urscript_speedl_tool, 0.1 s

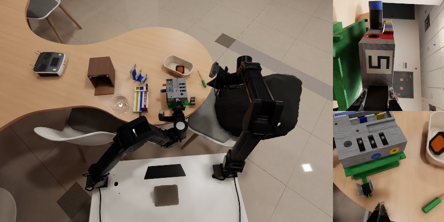R 206 757 550, -72 64 27, 35 0 94, 0. L 49 825 485, -4 3 100, 0 -100 3, 22. Camera 927, -1 88 47, 100 1 0

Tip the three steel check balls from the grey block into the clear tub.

speedl(in_tool([0.000, 0.000, 0.000, 0.00, 0.00, 0.00]), a=5) # right
rq_move(255) # right
speedl(in_tool([0.126, 0.036, -0.015, 0.02, -0.19, 0.13]), a=5) # left
rq_move(255) # left
